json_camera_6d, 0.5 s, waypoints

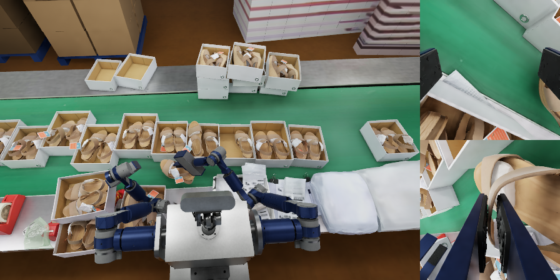R -189 141 1274, -65 15 75, 61 68 40, 7. L -425 175 1232, -5 8 100, 80 -59 8, 86. Camera 1300, 1 -56 -83
{"right": {"position": [-0.189, 0.141, 1.274], "rotation": [0.453, -0.717, 0.530, 0.614, 0.682, 0.397], "gripper": 0.007}, "left": {"position": [-0.425, 0.175, 1.232], "rotation": [-0.596, -0.803, 0.032, 0.802, -0.592, 0.084], "gripper": 0.086}}

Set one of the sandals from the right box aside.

{"right": {"position": [-0.190, 0.151, 1.289], "rotation": [0.451, -0.718, 0.530, 0.612, 0.681, 0.402], "gripper": 0.000}, "left": {"position": [-0.426, 0.178, 1.233], "rotation": [-0.595, -0.803, 0.034, 0.802, -0.591, 0.085], "gripper": 0.086}}
